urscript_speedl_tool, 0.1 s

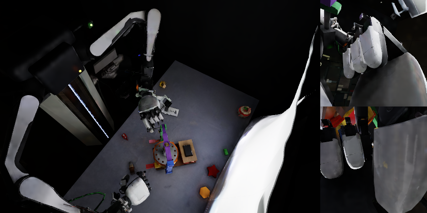R -129 901 128, -24 67 70, -95 0 -32, 32, tips 9 99 78, 9 41 83, 20 74 15, 38 74 5, 55 71 -2. L -40 730 293, -13 68 -72, 14 -71 -69, 13, tips 23 -90 73, 22 -49 74, 18 -72 14, 37 -71 3, 52 -70 -7. Camera 951, 0 87 49, 100 0 0

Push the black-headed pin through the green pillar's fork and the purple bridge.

speedl(in_tool([0.000, 0.000, 0.000, 0.00, 0.00, 0.00]), a=5) # right
rq_move(155) # right
set_thumb([0.000, 0.000, 0.000]) # right
set_index([0.000, 0.000, 0.000]) # right
set_middle([0.000, 0.000, 0.000]) # right
set_ring([0.000, 0.000, 0.000]) # right
set_little([0.000, 0.000, 0.000]) # right
speedl(in_tool([0.015, 0.004, 0.001, -0.06, 0.04, 0.00]), a=5) # left
rq_move(255) # left
set_thumb([0.000, 0.000, 0.000]) # left
set_index([0.000, 0.000, 0.000]) # left
set_middle([0.000, 0.000, 0.000]) # left
set_ring([0.000, 0.000, 0.000]) # left
set_little([0.000, 0.000, 0.000]) # left
